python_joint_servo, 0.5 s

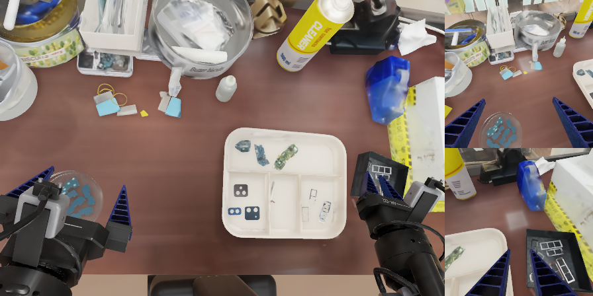R joints 24 -4 18 -136 26 55 -61, 337 -246 99, 80 -21 -57, -26 -97 0, 31. L joints 26 35 26 -143 56 59 97, 334 308 204, 77 -23 -59, -28 -96 1, 103. Camera 313 214 720, 13 -21 -97, -3 -98 20
right.servo_j([0.422, -0.078, 0.321, -2.379, 0.456, 0.962, -1.065])
right.gripper.move(0.031)
left.servo_j([0.452, 0.617, 0.449, -2.502, 0.980, 1.029, 1.691])
left.gripper.move(0.103)

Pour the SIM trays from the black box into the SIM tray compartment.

right.servo_j([0.443, -0.165, 0.405, -2.351, 0.592, 0.979, -0.846])
